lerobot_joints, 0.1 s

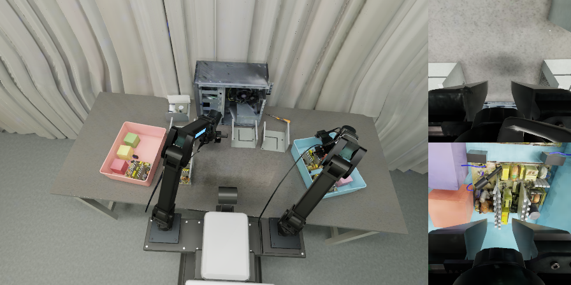R joints -36 130 92 -41 -12 -53, 395 -492 100, 26 8 -96, -31 95 0, 34. L joints -22 125 87 -36 -2 -20, 434 79 129, 26 -5 -96, 5 100 -4, 33. Camera -188 37 1146, 51 2 -86, 4 -100 0
{"right_j1.pos": -35.9, "right_j2.pos": 130.3, "right_j3.pos": 91.7, "right_j4.pos": -40.8, "right_j5.pos": -12.4, "right_j6.pos": -53.1, "right_grip.pos": 40, "left_j1.pos": -22.4, "left_j2.pos": 125.4, "left_j3.pos": 87.3, "left_j4.pos": -36.1, "left_j5.pos": -2.2, "left_j6.pos": -19.5, "left_grip.pos": 39}

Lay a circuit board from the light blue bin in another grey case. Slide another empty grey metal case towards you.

{"right_j1.pos": -35.9, "right_j2.pos": 130.3, "right_j3.pos": 91.7, "right_j4.pos": -40.8, "right_j5.pos": -12.4, "right_j6.pos": -53.1, "right_grip.pos": 41, "left_j1.pos": -27.7, "left_j2.pos": 136.9, "left_j3.pos": 107.1, "left_j4.pos": -46.2, "left_j5.pos": -4.2, "left_j6.pos": -25.9, "left_grip.pos": 41}
